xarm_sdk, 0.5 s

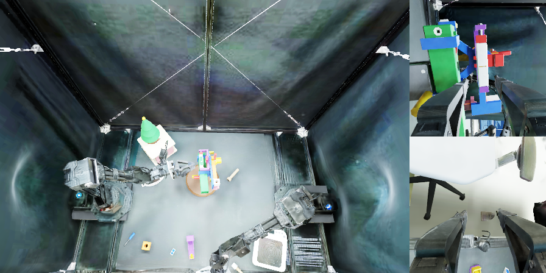R -367 -9 124, -66 30 -69, -10 88 47, 38. L 131 56 222, 31 -95 5, 3 6 100, 32. Camera -217 19 1256, 44 -1 -90, 1 -100 2
right.set_servo_cartesian([-367.3, -9.0, 124.1, 145.8, -33.1, -153.1])
right.set_gripper_position(515)
left.set_servo_cartesian([131.4, 55.8, 222.2, 87.3, 2.7, 17.7])
left.set_gripper_position(430)

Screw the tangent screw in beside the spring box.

right.set_servo_cartesian([-304.5, -95.5, 83.9, 168.4, -28.2, -133.5])
right.set_gripper_position(514)
left.set_servo_cartesian([131.7, 55.9, 222.0, 87.2, 2.7, 17.7])
left.set_gripper_position(437)
